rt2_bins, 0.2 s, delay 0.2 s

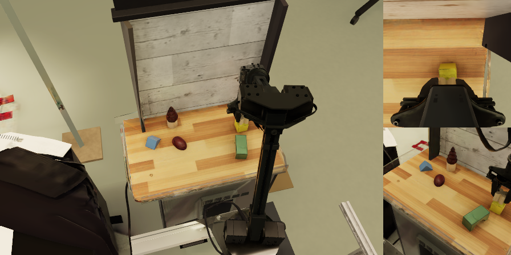R 317 -97 59, -4 2 -100, -3 -100 -1, 24. Camera -142 156 744, 55 -13 -83, -23 -97 0

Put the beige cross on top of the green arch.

0 128 128 128 129 129 128 190
